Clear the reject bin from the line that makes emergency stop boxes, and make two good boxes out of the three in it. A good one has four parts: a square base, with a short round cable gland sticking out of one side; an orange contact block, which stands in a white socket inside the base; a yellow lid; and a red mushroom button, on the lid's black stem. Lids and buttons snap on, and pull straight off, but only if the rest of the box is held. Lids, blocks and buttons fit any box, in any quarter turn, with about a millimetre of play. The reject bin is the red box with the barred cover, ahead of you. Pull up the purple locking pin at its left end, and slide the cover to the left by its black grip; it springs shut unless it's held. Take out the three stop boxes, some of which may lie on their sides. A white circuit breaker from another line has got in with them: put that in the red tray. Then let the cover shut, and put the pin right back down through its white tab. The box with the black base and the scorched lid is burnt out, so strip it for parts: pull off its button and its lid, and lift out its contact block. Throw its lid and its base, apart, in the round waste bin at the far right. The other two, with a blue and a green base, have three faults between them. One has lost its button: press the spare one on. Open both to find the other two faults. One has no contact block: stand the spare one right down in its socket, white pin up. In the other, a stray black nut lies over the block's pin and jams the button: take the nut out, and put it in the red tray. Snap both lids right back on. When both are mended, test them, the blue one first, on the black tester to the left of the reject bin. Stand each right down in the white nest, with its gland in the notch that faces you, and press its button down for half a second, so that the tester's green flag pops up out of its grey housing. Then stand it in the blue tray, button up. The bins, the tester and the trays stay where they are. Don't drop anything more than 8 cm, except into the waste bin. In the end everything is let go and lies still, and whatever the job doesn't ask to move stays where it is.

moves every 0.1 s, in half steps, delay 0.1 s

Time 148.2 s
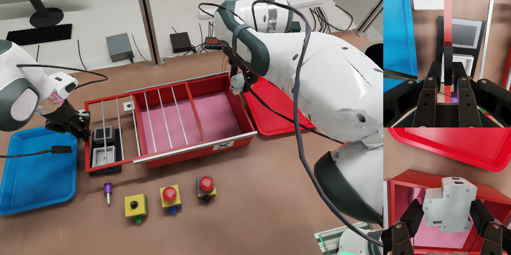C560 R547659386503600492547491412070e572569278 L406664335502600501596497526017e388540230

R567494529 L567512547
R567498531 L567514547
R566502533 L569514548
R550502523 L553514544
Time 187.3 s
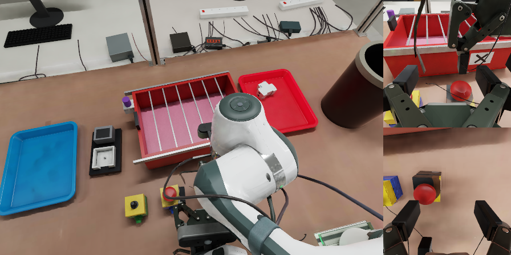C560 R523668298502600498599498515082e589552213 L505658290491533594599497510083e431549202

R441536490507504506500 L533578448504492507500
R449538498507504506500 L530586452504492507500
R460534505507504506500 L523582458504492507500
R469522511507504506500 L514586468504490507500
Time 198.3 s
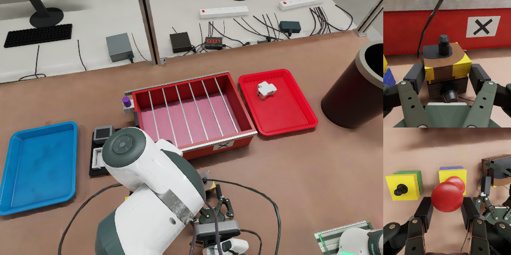C560 R477667284502600502599497516045e571569217 L511689297488526596599500513066e450576207

R425490496496498507490e474512549 Le499496496
R421486495496498509490
R433476496496498509490e484498548 Le499496496
R439468497496498509490
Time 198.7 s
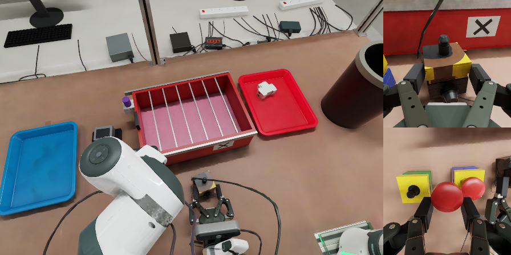C560 R469670282504600502599496516045e567574221 L511689297488526596599500513066e450576207

R451466500498498510490e494484540 Le499496496
R458464502498498510490e501476539 Le499496498
R439470495496498509490
R438466493495498513490e494484548 Le499496498
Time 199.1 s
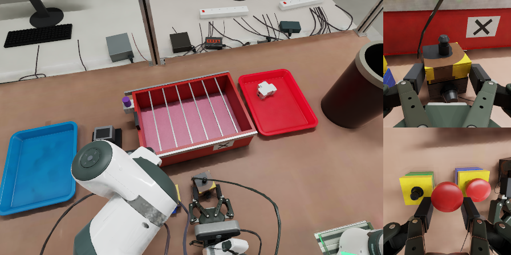C560 R467672282505600503598494517045e565575224 L511689297488526596599500512066e451576207

R446464493495498513490e499478547 Le499496498
R444470492495498511490
R453468490493498511490e499482539 Le499496498
R444472486493498511490
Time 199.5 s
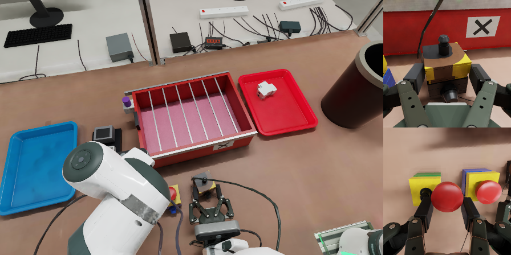C560 R463673282504600503598495517045e564576228 L512689297488525596599500512066e451576207

R451468490496500509490e497488538 Le498496500
R454468493496500509490
R460466494496500509490e503482532 Le498496500
R460472494495498511490
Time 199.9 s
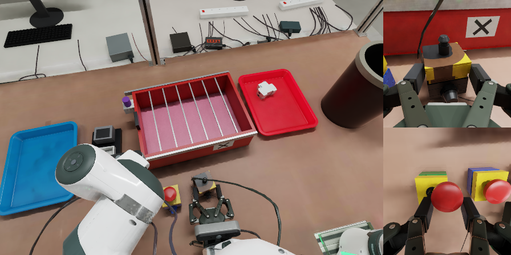C560 R460674280504600502598495517045e562577231 L512689297488525596599500512066e451576207

R464470495497498512490e504482528 Le498496500
R462474495497498512490
R463470493497500512490e504480526 Le498496500
R461470492495500511490
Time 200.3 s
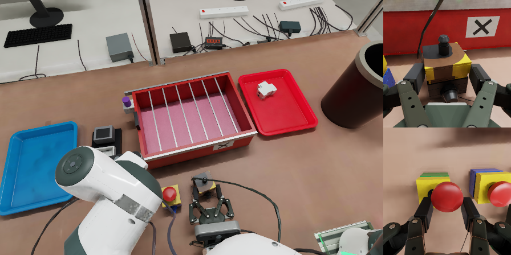C560 R459676280505600502598495518045e562577233 L512689297488525596599500512066e451576207

R461470492495500511490
R463466493495498511490e504482526 Le498496500
R463470493495498511490
R463474493495498511490
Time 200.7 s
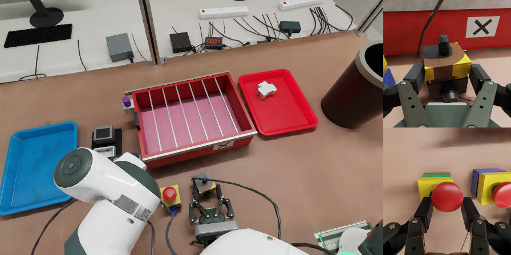C560 R457677280505600502598495518045e561578234 L512689297488525596599500512066e451576207

R465470493495500511490
R467468494497500512490
R467466494497500512490
R467466494497498512490
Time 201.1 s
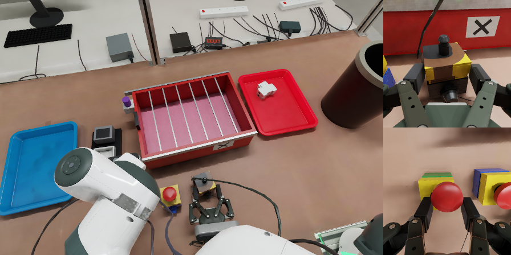C560 R457678280505600501598495518045e561578236 L512689297488525596599500512066e451576207

R468466494497498512490e506482516 Le499496498
R468472494497498512490
R473478493496500509490
R481482493496500507490
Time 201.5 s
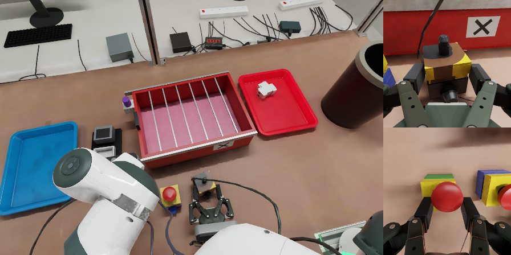C560 R455677280502600502598497518045e561578236 L511689297488526596599500513066e451576207

R487484495
R489486495
R491484496
R491484496
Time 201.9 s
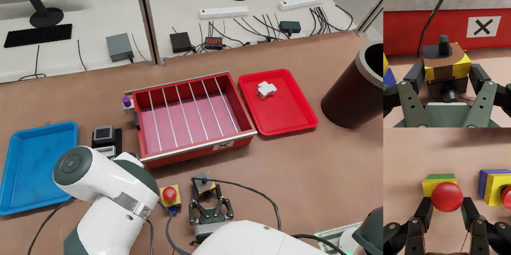C560 R454677280501600501598499518045e561578237 L511689297488526596599500513066e451576207

R491484496
R493486494
R497490497
R500494498
